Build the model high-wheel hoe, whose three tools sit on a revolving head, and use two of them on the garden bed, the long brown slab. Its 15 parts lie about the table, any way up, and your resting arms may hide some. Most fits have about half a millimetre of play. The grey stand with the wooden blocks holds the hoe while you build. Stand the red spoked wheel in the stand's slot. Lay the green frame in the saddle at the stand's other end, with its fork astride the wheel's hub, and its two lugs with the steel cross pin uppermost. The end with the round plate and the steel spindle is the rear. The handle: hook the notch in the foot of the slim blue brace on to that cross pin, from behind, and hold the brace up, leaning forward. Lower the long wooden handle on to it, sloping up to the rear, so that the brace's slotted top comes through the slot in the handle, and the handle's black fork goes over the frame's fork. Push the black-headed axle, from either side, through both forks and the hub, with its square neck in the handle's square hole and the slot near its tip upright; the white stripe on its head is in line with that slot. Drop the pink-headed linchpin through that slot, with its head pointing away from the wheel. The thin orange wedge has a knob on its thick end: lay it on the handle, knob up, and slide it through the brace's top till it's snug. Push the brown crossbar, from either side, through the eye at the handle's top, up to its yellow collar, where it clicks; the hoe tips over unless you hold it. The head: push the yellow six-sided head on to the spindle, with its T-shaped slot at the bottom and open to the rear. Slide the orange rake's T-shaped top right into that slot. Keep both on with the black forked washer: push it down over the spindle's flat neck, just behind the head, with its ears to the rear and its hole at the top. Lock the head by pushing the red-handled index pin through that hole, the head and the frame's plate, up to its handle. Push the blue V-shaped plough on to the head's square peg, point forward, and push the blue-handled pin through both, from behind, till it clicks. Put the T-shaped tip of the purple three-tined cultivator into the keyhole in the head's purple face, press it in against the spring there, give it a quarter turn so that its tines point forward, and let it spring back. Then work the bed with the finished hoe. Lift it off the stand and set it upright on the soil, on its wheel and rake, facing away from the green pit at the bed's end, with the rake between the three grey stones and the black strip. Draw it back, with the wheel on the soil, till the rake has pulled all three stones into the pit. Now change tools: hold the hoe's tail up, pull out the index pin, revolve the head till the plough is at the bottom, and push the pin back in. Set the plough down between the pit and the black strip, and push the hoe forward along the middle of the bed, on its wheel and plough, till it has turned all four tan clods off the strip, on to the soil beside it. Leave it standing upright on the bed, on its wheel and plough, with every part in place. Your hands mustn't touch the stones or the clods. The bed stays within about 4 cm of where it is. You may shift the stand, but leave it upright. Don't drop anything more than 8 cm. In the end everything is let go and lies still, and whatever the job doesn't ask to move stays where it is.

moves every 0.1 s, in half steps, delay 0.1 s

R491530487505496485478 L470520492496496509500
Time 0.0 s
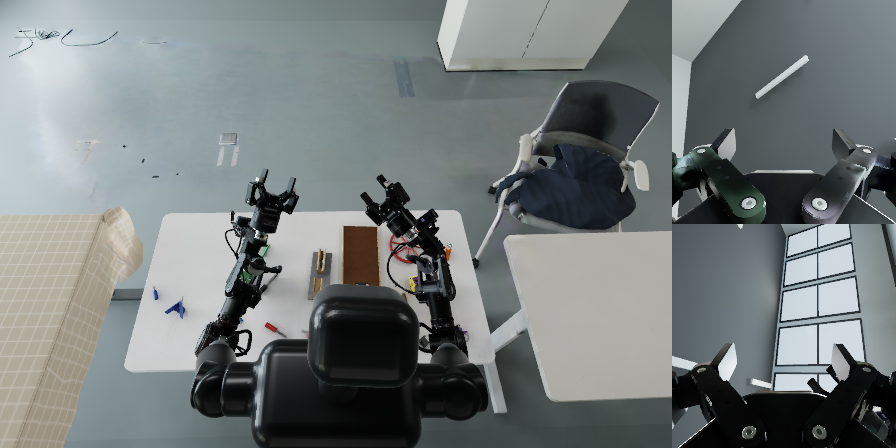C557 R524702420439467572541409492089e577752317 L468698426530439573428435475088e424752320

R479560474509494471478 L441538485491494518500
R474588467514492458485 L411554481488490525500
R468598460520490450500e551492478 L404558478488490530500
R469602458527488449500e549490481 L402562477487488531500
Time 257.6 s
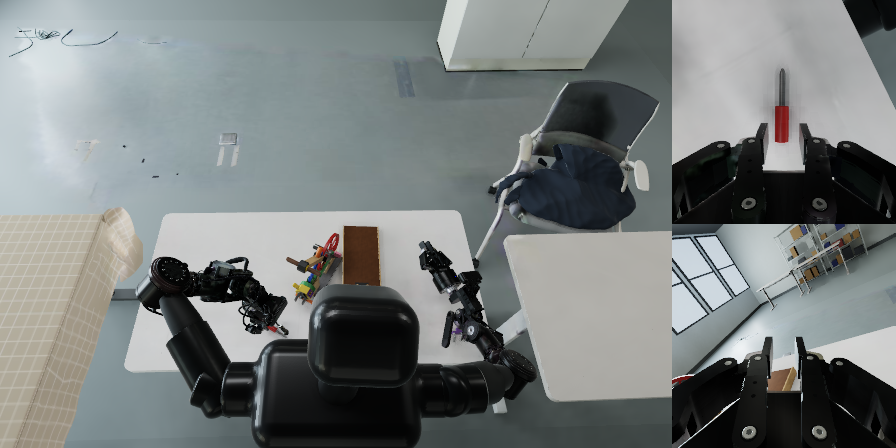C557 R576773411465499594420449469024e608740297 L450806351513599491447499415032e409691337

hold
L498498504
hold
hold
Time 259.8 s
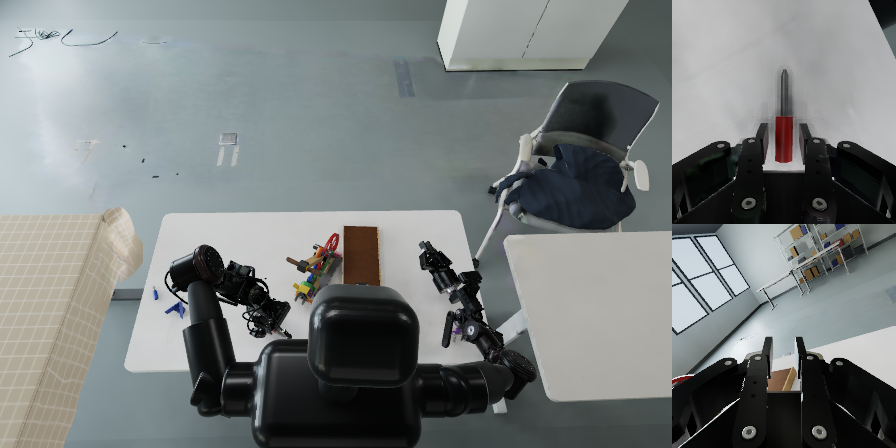C557 R576773411465499594420449469024e608740297 L451816352512599492447499415025e425691345

L500500500500500500481
L500500500500500500485
L500500500500500500485
L500500500500500500485
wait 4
L500472500
L500442500
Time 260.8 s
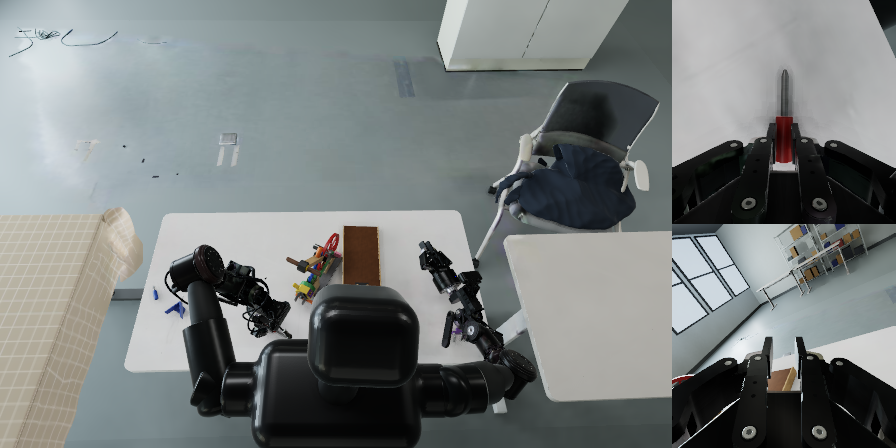C557 R576773411465499594420449469024e608740297 L451815351512599491447499415016e424690345

L506424505501476498490
L514420507502452496490
L523428507503442493490
L525436508503438493490
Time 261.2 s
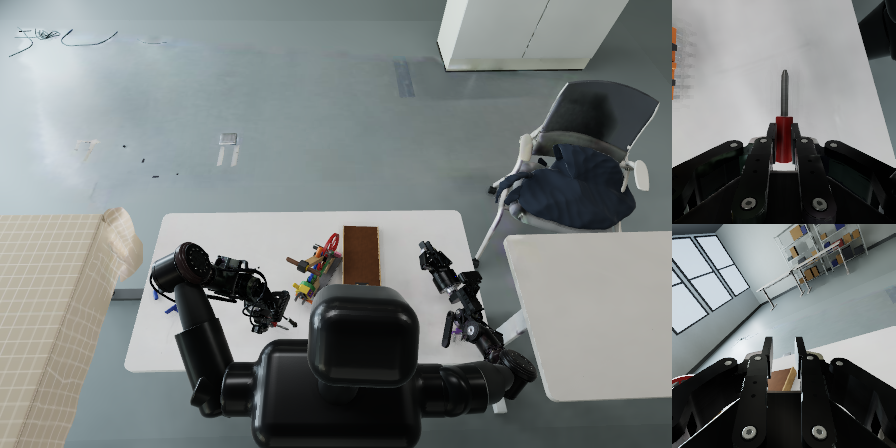C557 R576773411465499594420449469024e608740297 L453801352515599495469500405016e420679340

L524448505503436495490e476468471
L526456506503436493490
L524466505503436493490
L524474505503436495490
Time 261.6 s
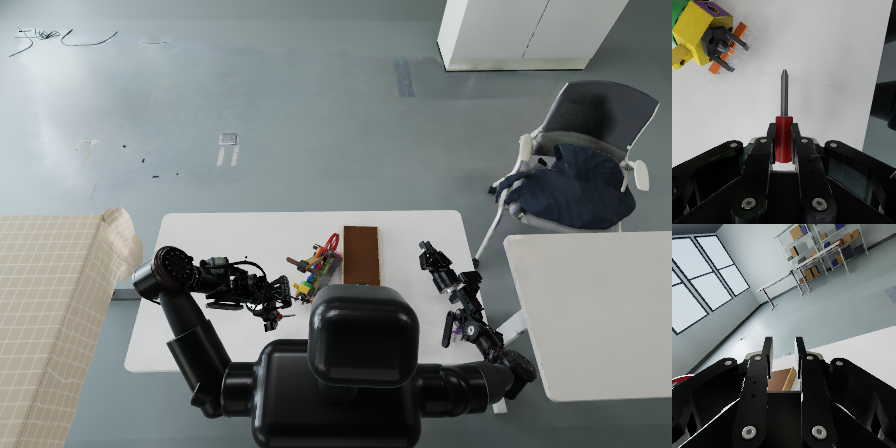C557 R576773411465499594420449469024e608740297 L458791353520598506518502402016e415674334

L523486502503436495490
L523492502503436495490
L522504500501440494490
L524510501503444495490
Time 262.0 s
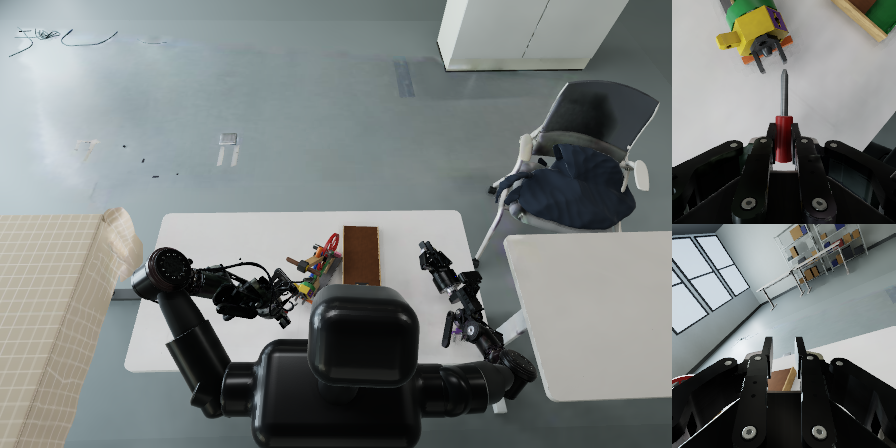C557 R576773411465499594420449469024e608740297 L462788354518597517563502423016e415675335

L519518498500452496490
L518520495499460497490e550504524
L517514511500478500490e556490518
L516506528502496501490
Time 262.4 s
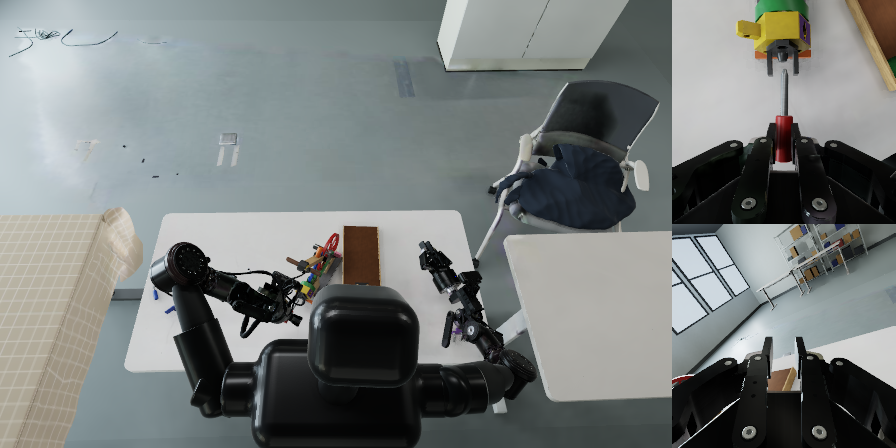C557 R576773411465499594420449469024e608740297 L466791354514596523586499448016e421677339

L509500522
L504500506e515492501
Le513492500
hold
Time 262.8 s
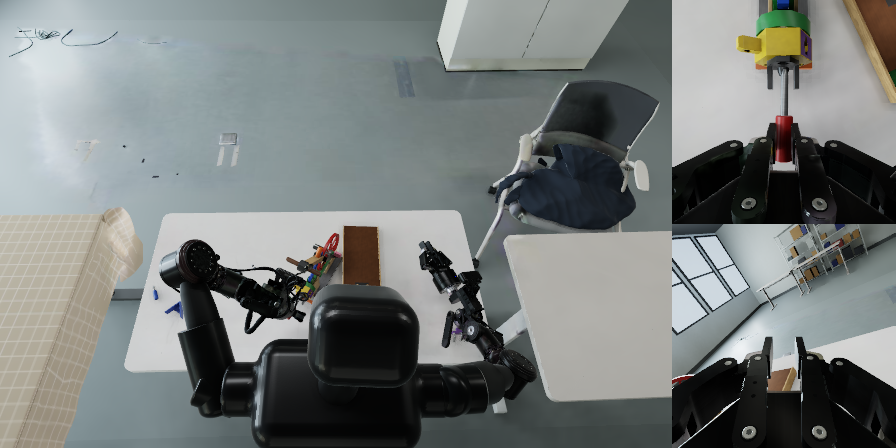C557 R576773411465499594420449469024e608740297 L468792356514596523586500449016e425676340

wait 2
L501500503
L503500504
L504500506e527486500
L505500507e531482500
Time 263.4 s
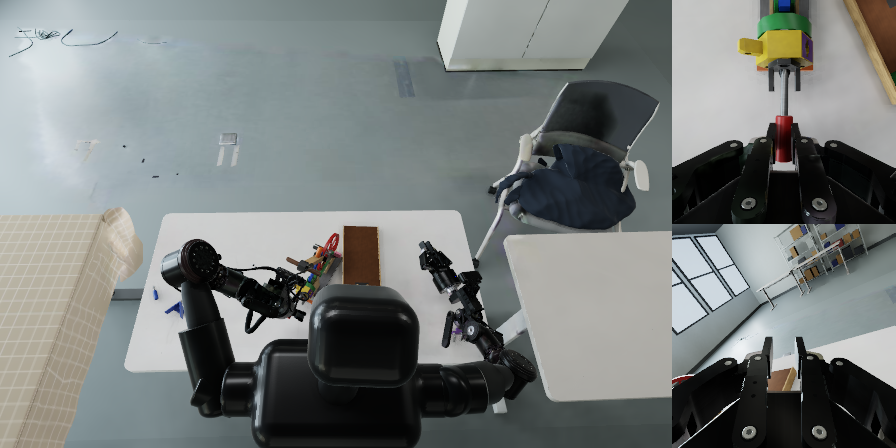C557 R576773411465499594420449469024e608740297 L468792357514596523586500450016e427676340

L504498511
L505500509
L503500508
L504500506e521492499
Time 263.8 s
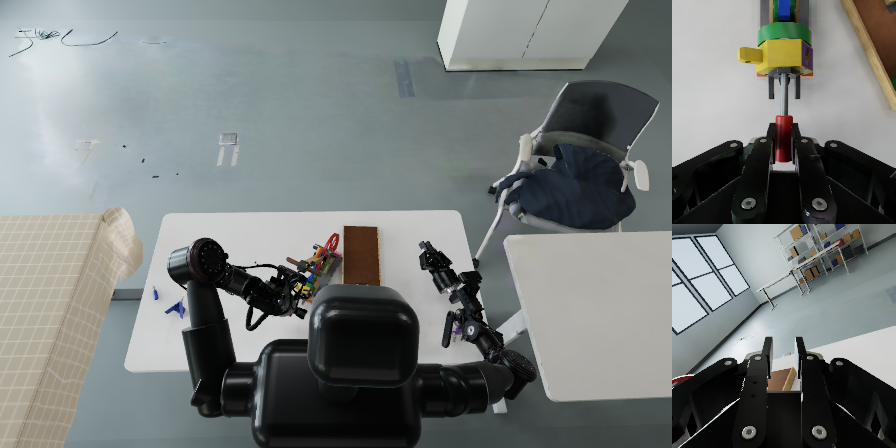C557 R576773411465499594420449469024e608740297 L469792359514596524586500449016e431674340

L506500505e522490500
L504500511
L502500505
hold
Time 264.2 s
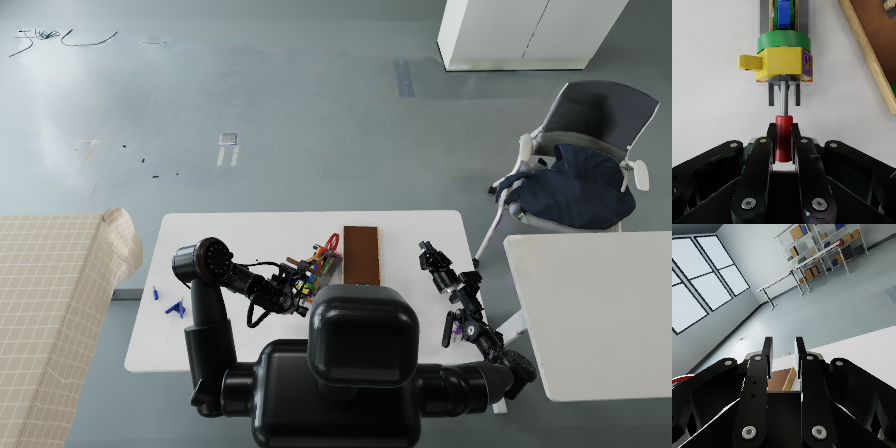C557 R576773411465499594420449469024e608740297 L470792360514596524586500449016e433673340

hold
hold
L505500507
L511500519
L515500525
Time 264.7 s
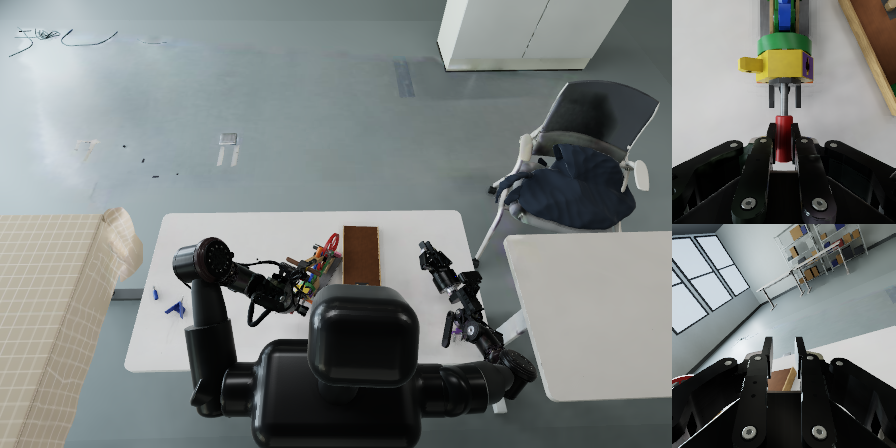C557 R576773411465499594420449469024e608740297 L470792362514596524586500449016e434673341

L513500520
L509500513
L505500507
L507500508
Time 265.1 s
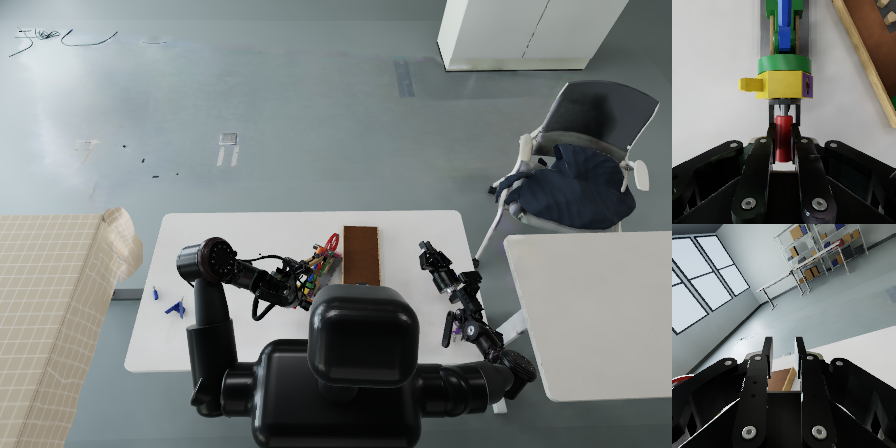C557 R576773411465499594420449469024e608740297 L472792365514596524586500449016e435673341

L508500511
L509500513
L507500512
L505500507
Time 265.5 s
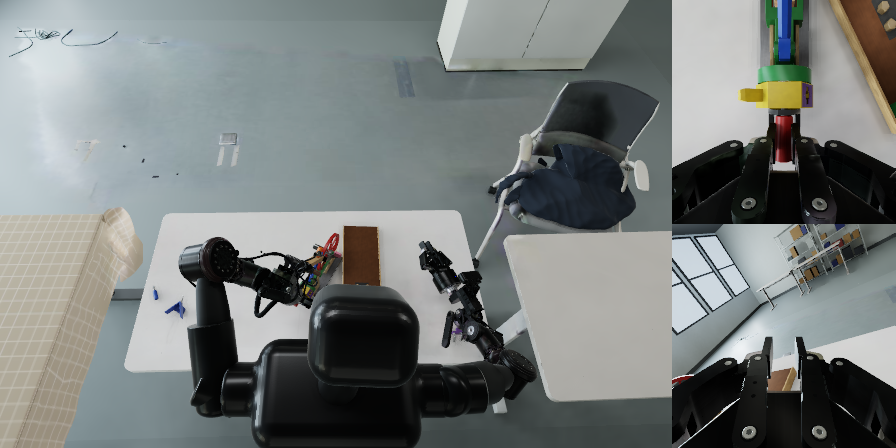C557 R576773411465499594420449469024e608740297 L473792367514596524586500449016e436674341

L503500504
L503500504
L503500504
L504500502
L504500502
L503498504
L503498504
L503500504
L504500502
L504498502
L503498504
L503500504
L503500504500500500514
L503498504500500500509
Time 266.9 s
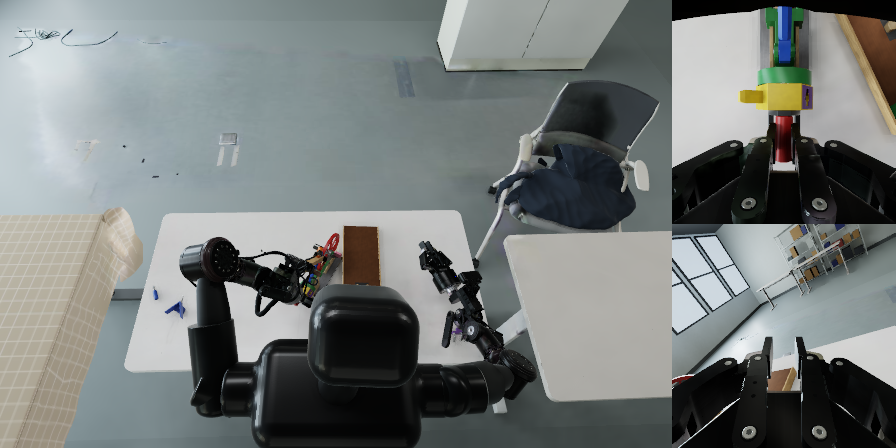C557 R576773411465499594420449469024e608740297 L473792367514596523586500449016e436674342

L504498502500500500506
hold
hold
hold
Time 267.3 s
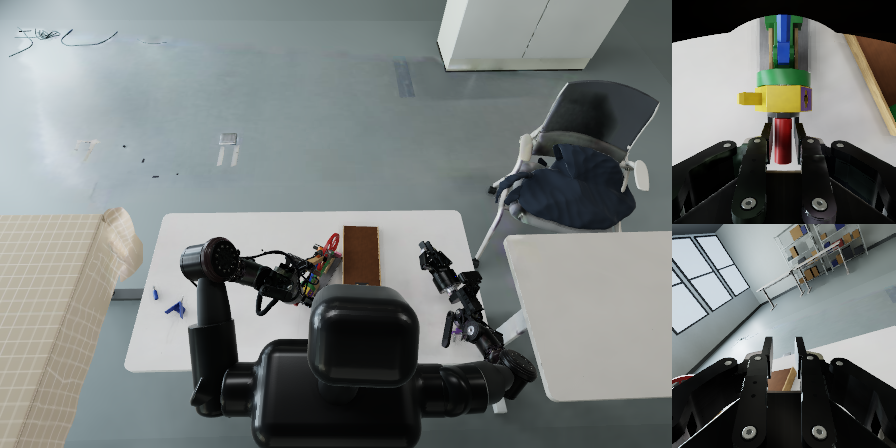C557 R576773411465499594420449469024e608740297 L474792368514596523586500449024e436673341

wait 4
L496474494
L493448488
L486440491496486489500
L481446493492474480500
L471464499485462471500
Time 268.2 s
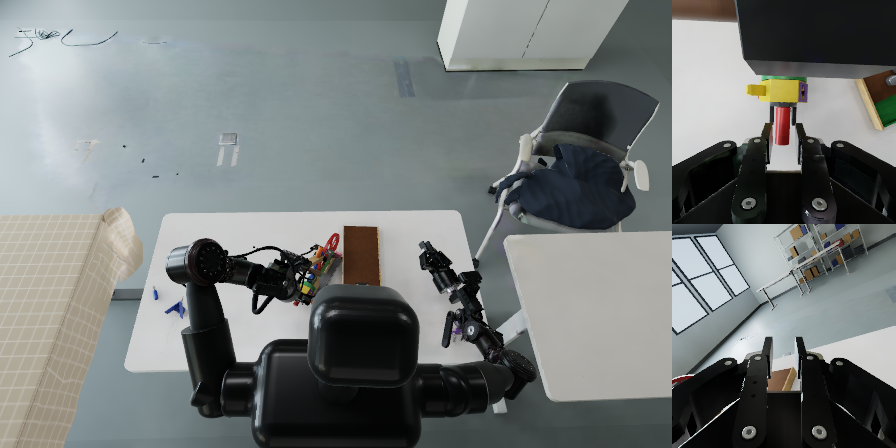C557 R576773411465499594420449469024e608740297 L472782365516596521589495455024e430668337

L466480506480452464500
L455486510478446463500
L449486509480446464500
L443488508482446464500
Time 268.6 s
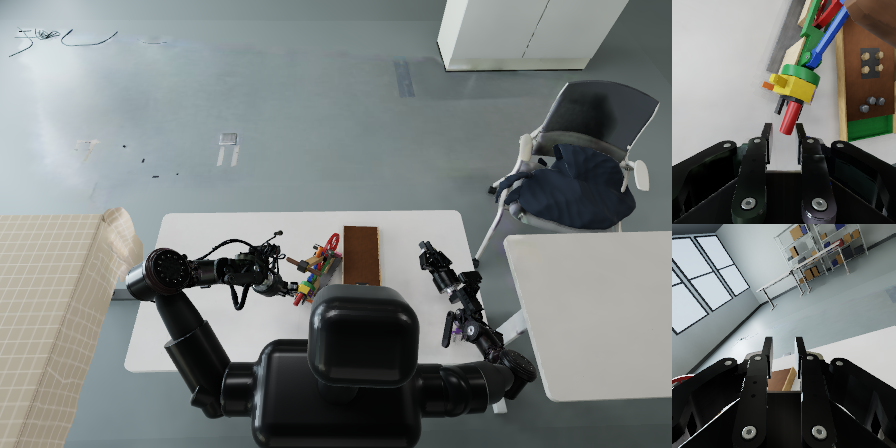C557 R576773411465499594420449469024e608740297 L466778365534593516594467489024e413669329

L438490508483446463500
L430492506483446463500
L425492504483444465500
L420496499483442467500
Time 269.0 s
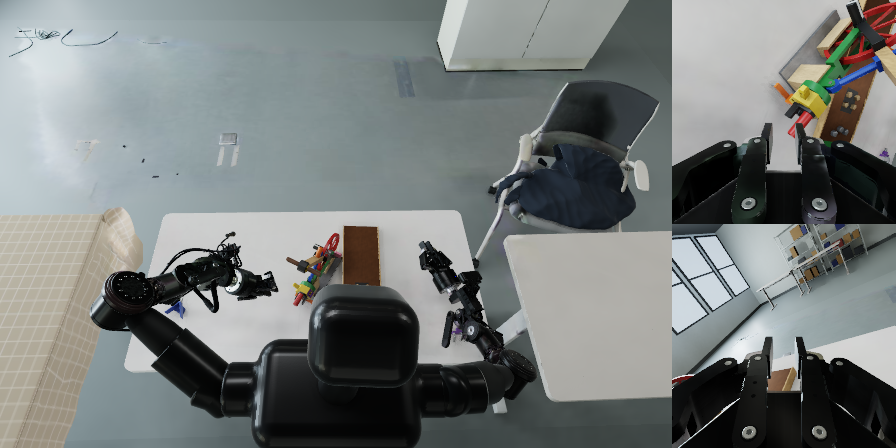C557 R576773411465499594420449469024e608740297 L454775366551583521578445529024e397674318

L419500497483442467500
L418508491483444467500
L417514482480444468500
L421522475477444469500
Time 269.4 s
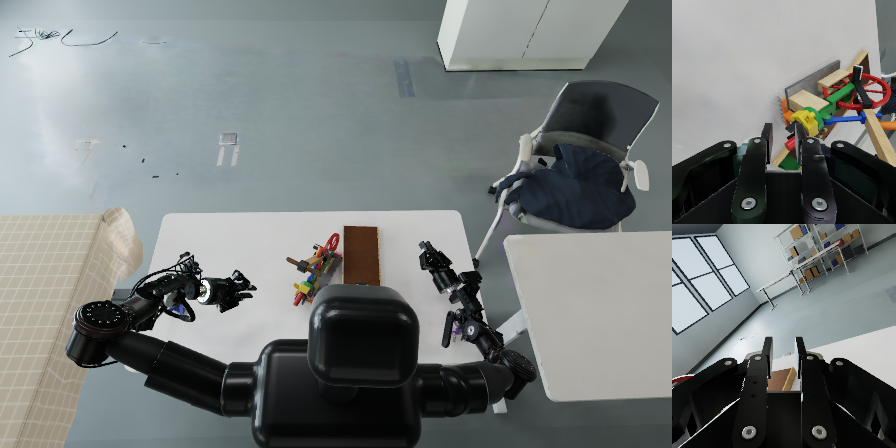C557 R576773411465499594420449469024e608740297 L439775365559573533544436563024e388680305

L426528469479444470500
L428530461478444472500
L428530456475444473500
L427528458479442474500
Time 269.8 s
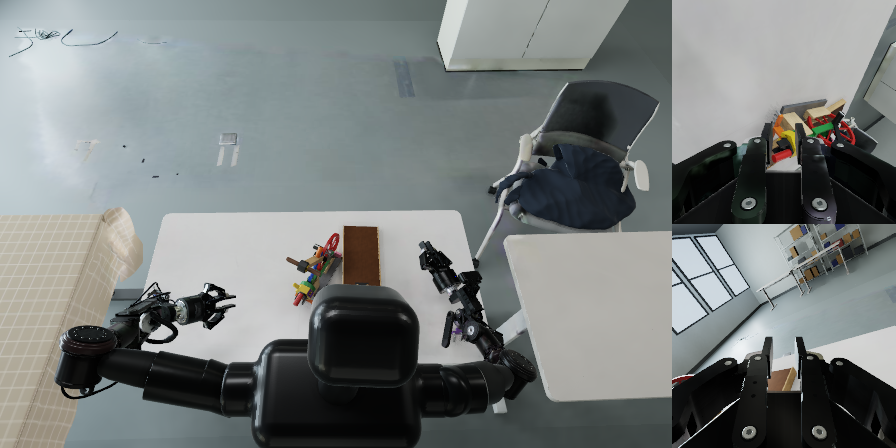C557 R576773411465499594420449469024e608740297 L425779359559566547500442582024e384684295

L424526459480440477500
L422520469484438477500
L420516477490438480500
L425518490493438481500
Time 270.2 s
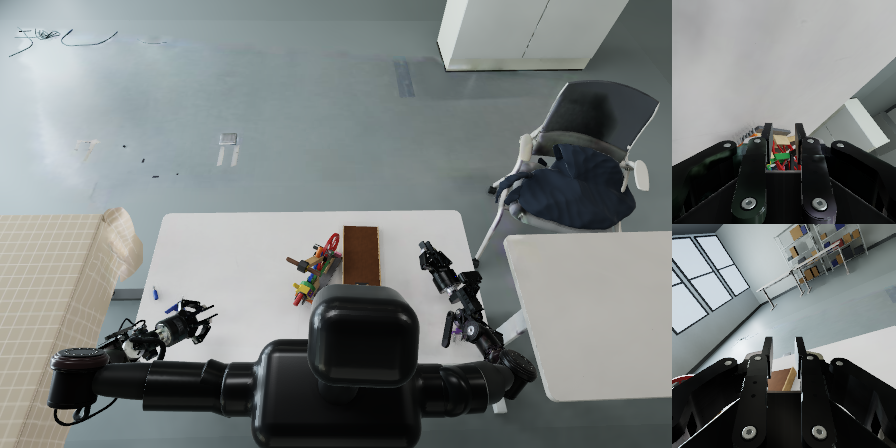C557 R576773411465499594420449469024e608740297 L410782354546563563454456577024e383686289

L432520503497438479500
L446534510501442476500e508526608
L455548510499444475500
L463558502500444473500
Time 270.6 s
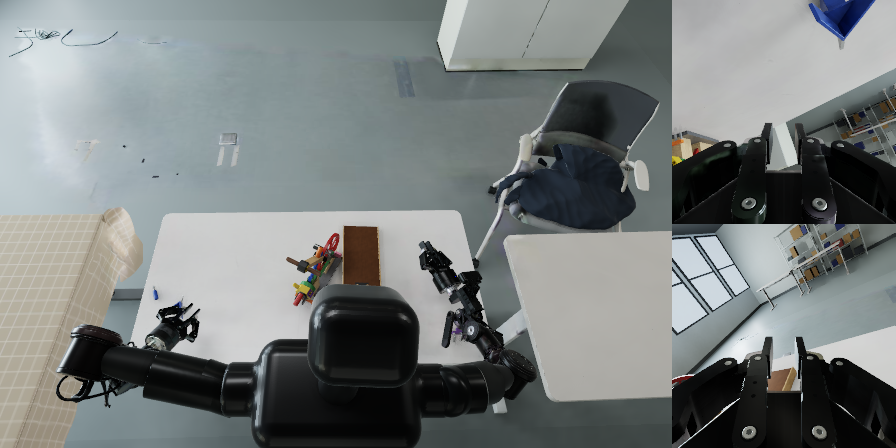C557 R576773411465499594420449469024e608740297 L395785359523555581417467546024e383689299

L464558500501444474500
L456556490502442472500
L458558477501444474500
L463552471499452479500
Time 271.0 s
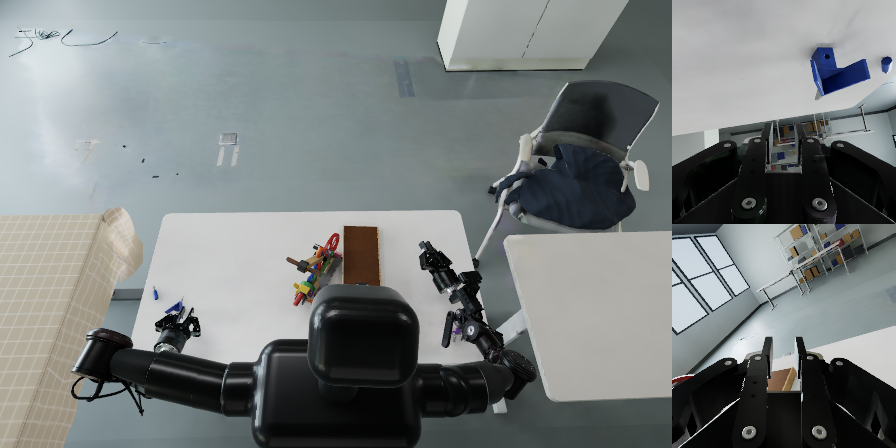C557 R576773411465499594420449469024e608740297 L386795361497549587401485505024e382702300

L471546468499462484500
L477532473499472488500
L483526476498478490500
L493514488498490495500
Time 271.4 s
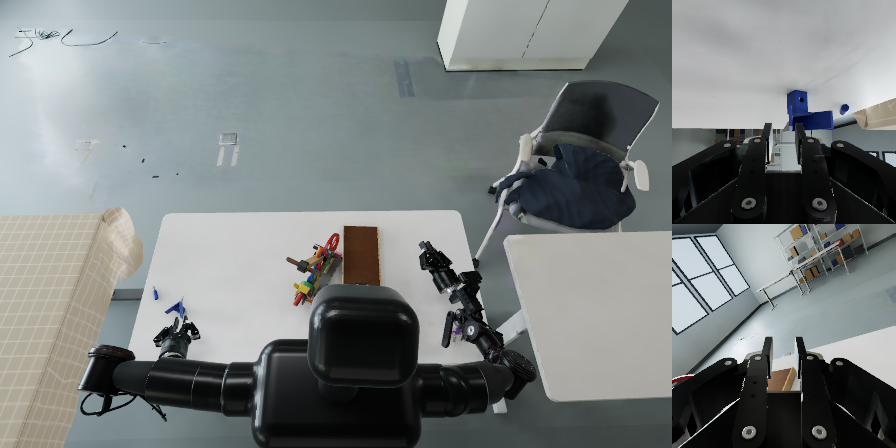C557 R576773411465499594420449469024e608740297 L379802357480550584402496479024e381710295

L499506493
hold
hold
hold
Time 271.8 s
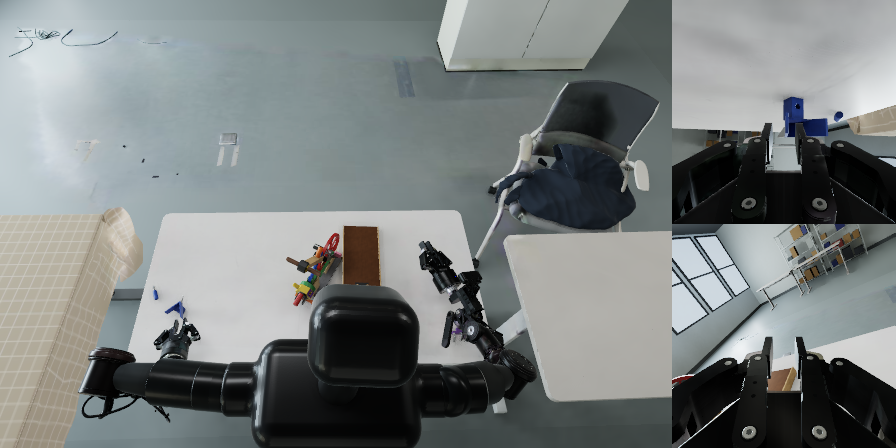C557 R576773411465499594420449469024e608740297 L379803356479551583403497477024e381712295

L495508511499500502495
L490516520499500502495
L497514525
L500508513
L501506512e500512482
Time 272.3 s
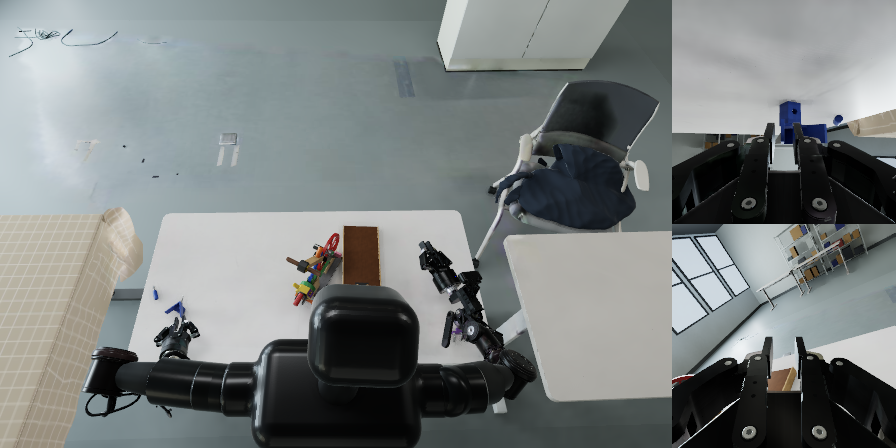C557 R576773411465499594420449469024e608740297 L377806359478551583403496477020e382713295

L498510513e500514478
L494510508
L497510507
L497510510
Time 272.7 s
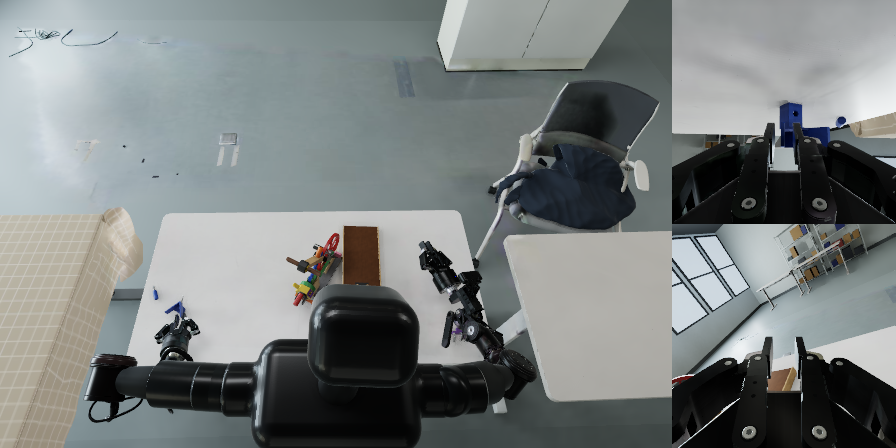C557 R576773411465499594420449469024e608740297 L377807361478551583403496477020e382715293

L499510511502500501500
L502506510e502512487
L502502505e500506487
L497502496
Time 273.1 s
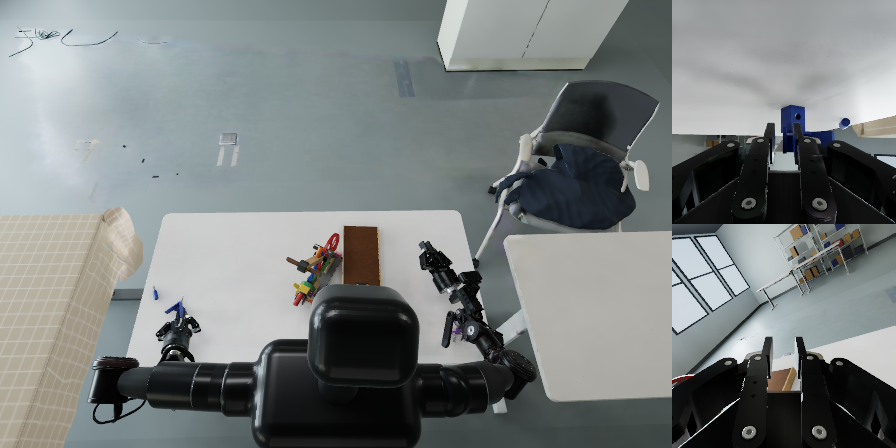C557 R576773411465499594420449469024e608740297 L376808364478550584403496477020e382717292

L500502496
hold
L503502499500500500480
L501502498500500500480
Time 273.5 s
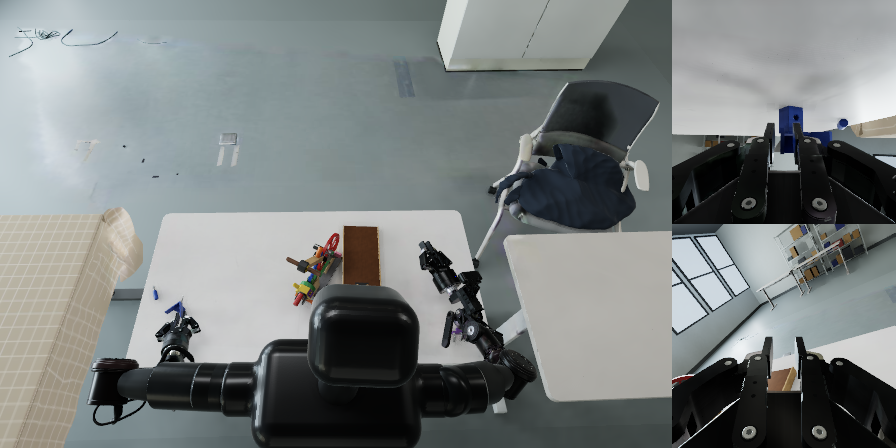C557 R576773411465499594420449469024e608740297 L376809363478551583403496477014e382717292

L501502498500500500492
L503500499
L503500499
hold
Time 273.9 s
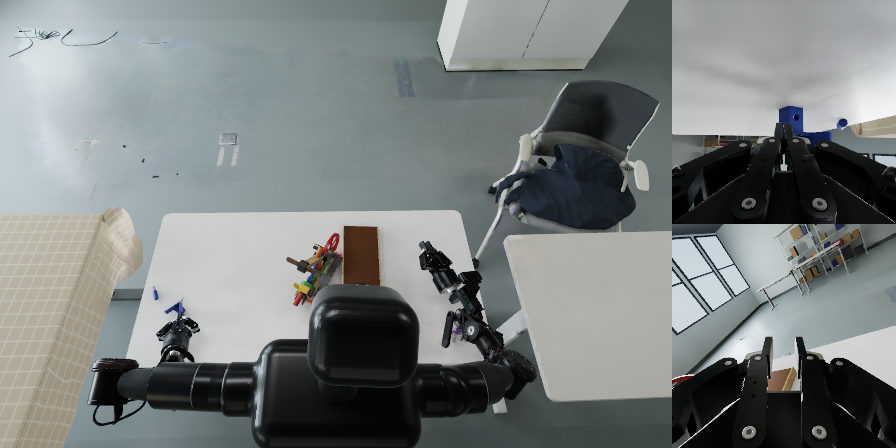C557 R576773411465499594420449469024e608740297 L376809363478550583403496476004e382717291

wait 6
L500472500
L500444500
L533442509494502488497
L571454519489506477497
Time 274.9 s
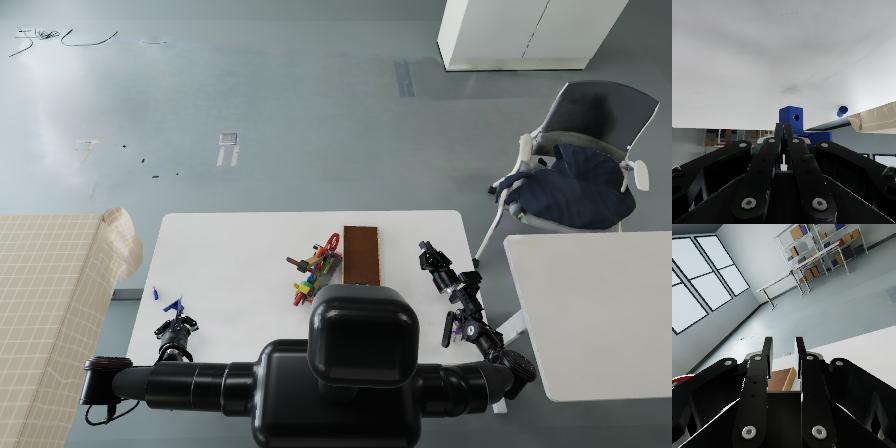C557 R576773411465499594420449469024e608740297 L378802363479552583403498477004e381711291

L599458530489508468497
L605462531488506465497
L610462531488506465497
L607462532488506465497
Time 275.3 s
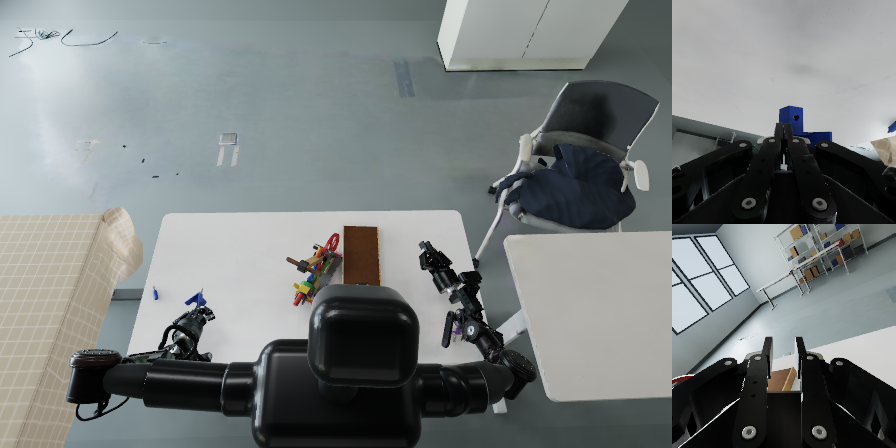C557 R576773411465499594420449469024e608740297 L398796367495564577404518479004e380701292

L609462533488508465497
L609462533488508465497
L610462531489508463497
L613462533489508463497
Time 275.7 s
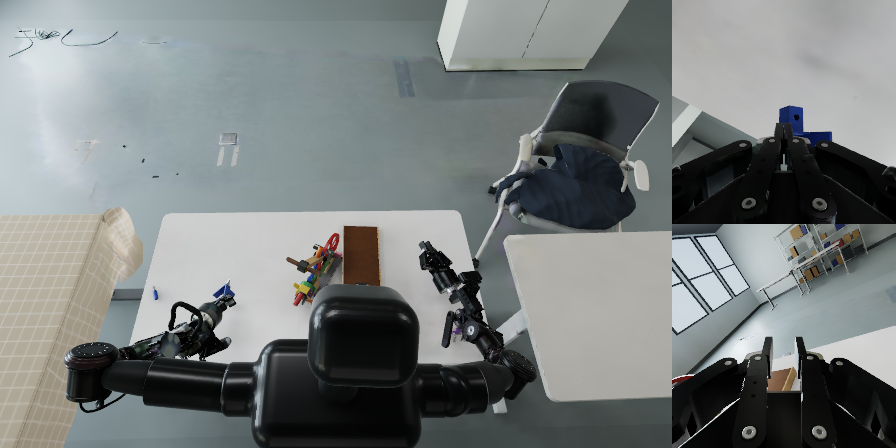C557 R576773411465499594420449469024e608740297 L420789372516571569411540480004e381699293

L614464531489506463497
L613464533488506465497
L612464530488508465497
L610462531491508464497
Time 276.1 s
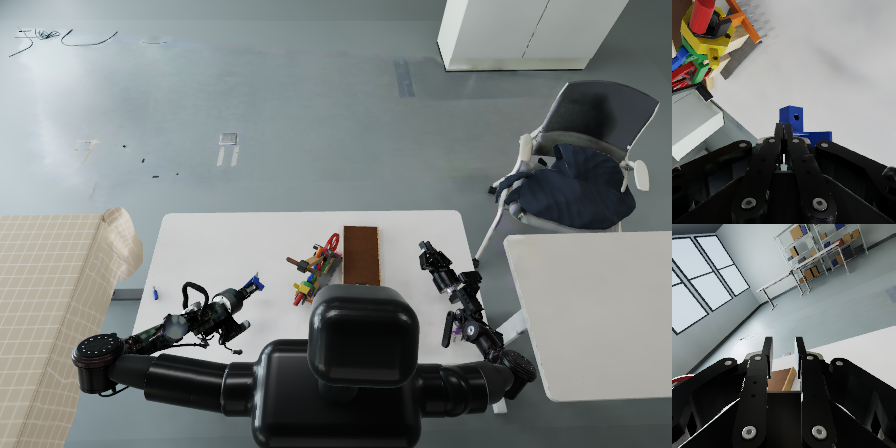C557 R576773411465499594420449469024e608740297 L444783377538571560423560478004e381704299

L591474524492506471497
L574482518493504479497
L555498502496502489497
L541512489
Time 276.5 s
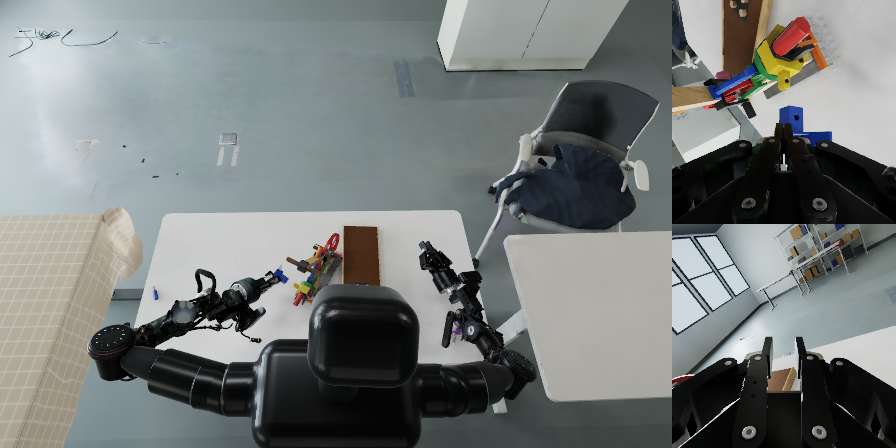C557 R576773411465499594420449469024e608740297 L461779381552566554434571476004e384711305

L524512487e504530497
L510504494e502520492
hold
hold
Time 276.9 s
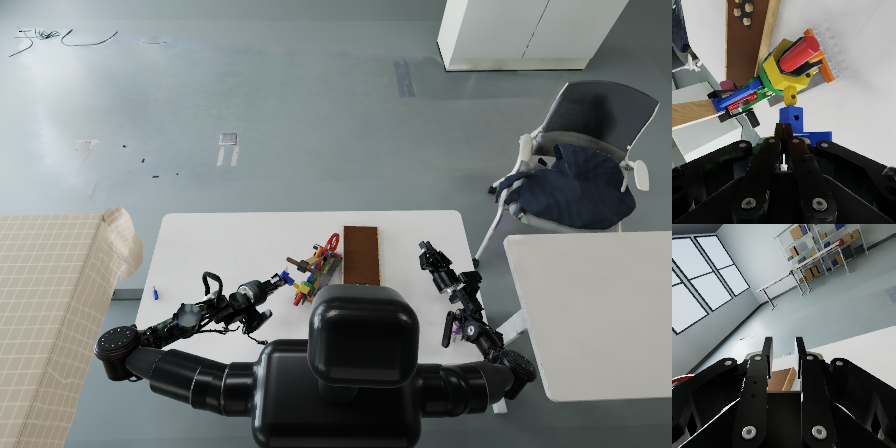C557 R576773411465499594420449469024e608740297 L464780380552566554434572476004e384715306

hold
L504500502498500499497
L502500501496498498497
hold
hold
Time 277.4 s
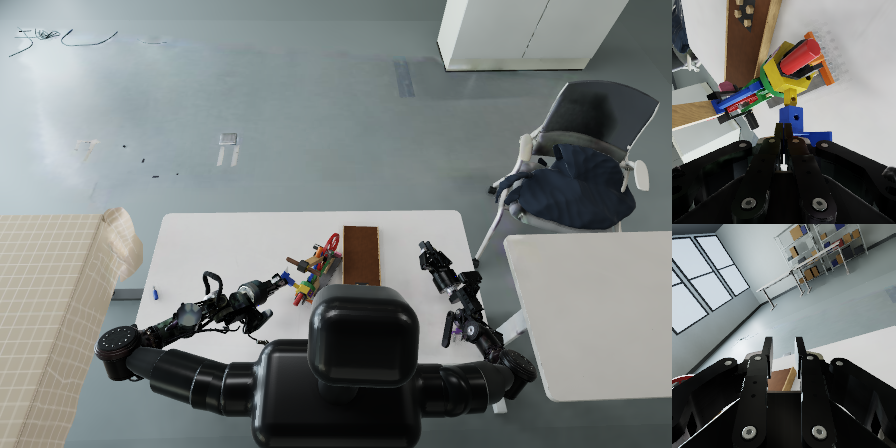C557 R576773411465499594420449469024e608740297 L465780379553566553435572475004e385715306

L504500502
L506502501
L508502497e502522492
L507504495e503524490
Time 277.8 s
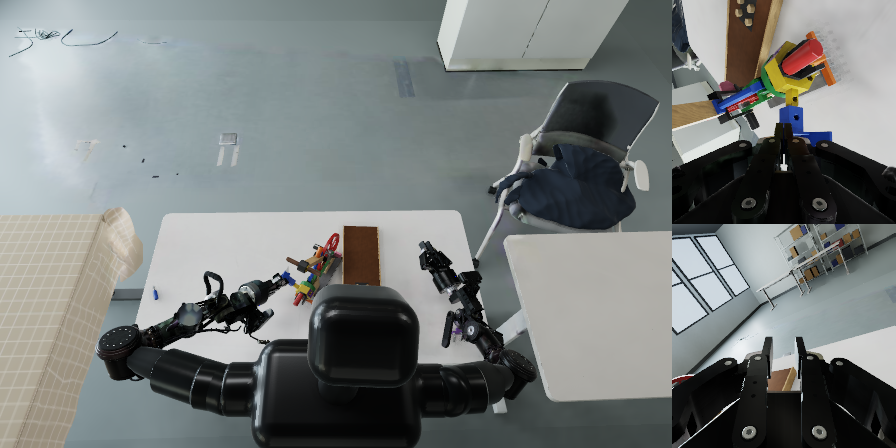C557 R576773411465499594420449469024e608740297 L465780380552566554435572475004e385716306

L506504496
L504502500
hold
L503498499
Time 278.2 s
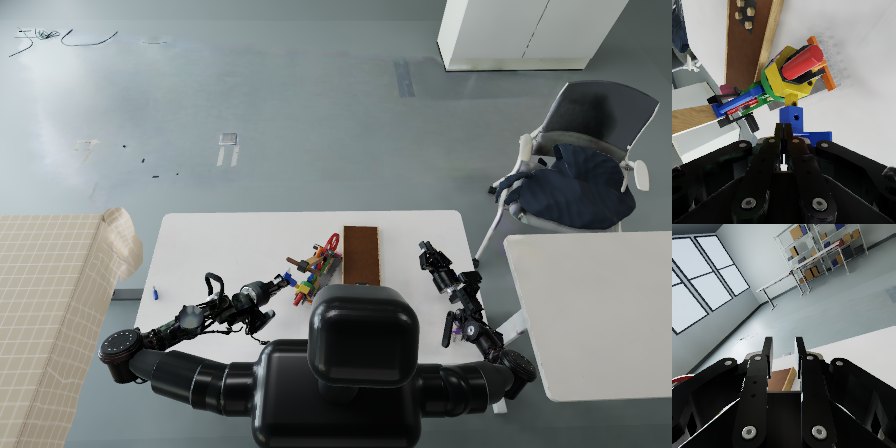C557 R576773411465499594420449469024e608740297 L466781379552566553435572474004e385719305

L501498498e500512491
L499498497e501514489
L500502496
L502504496
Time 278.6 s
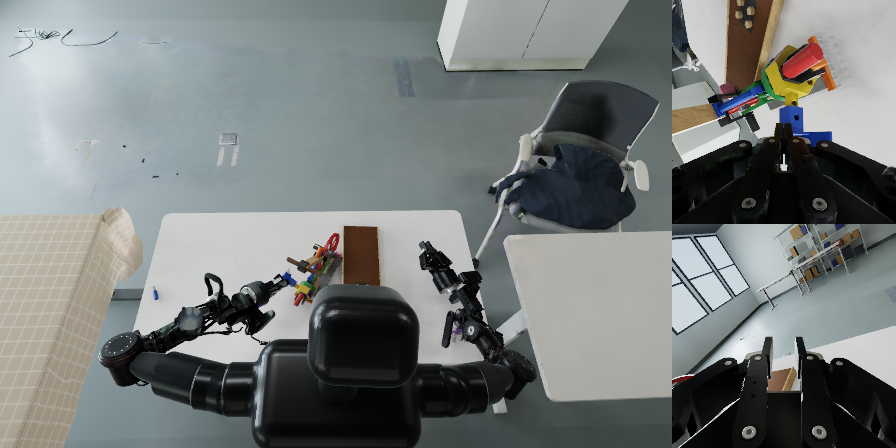C557 R576773411465499594420449469024e608740297 L466781379552566554435572474004e385720304

L503504499
L502504501
L501502503
L501502503
